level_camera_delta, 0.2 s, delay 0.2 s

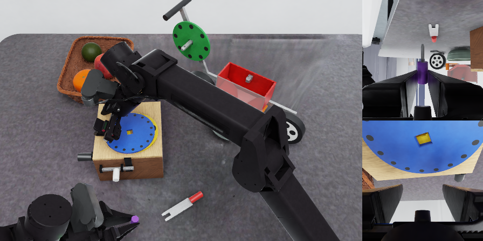R -179 615 491, -60 80 8, -11 1 -99, 61. L -89 646 262, 80 46 39, -44 1 90, 14. Camera 753, 1 78 63, 100 -1 0

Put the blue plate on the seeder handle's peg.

R502514500499500496501 L500500500500500500486
